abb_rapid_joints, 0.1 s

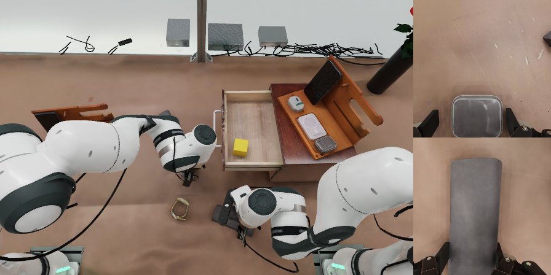R joints 36 15 25 -153 -28 165 17, 158 -154 11, 0 1 -100, 94 -35 0, 63. L joints -44 37 -10 -107 17 134 -144, 362 55 15, 2 21 -98, 98 -21 -2, 88. Camera 14 7 1021, 45 -3 -89, -1 -100 2
T_ROB_R: MoveAbsJ [36.4,14.8,24.7,-152.9,-27.5,165.4,17.3], vmax, fine, tool0;
T_ROB_R: g_MoveTo 63.3;
T_ROB_L: MoveAbsJ [-44.3,37.0,-10.4,-107.0,17.1,134.0,-144.0], vmax, fine, tool0;
T_ROB_L: g_MoveTo 88.4;

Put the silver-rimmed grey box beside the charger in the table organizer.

T_ROB_R: MoveAbsJ [36.8,15.0,24.3,-152.9,-28.0,165.2,17.6], vmax, fine, tool0;
T_ROB_R: g_MoveTo 24.0;
T_ROB_L: MoveAbsJ [-44.7,37.5,-9.9,-106.8,18.0,135.0,-144.3], vmax, fine, tool0;
T_ROB_L: g_MoveTo 84.3;
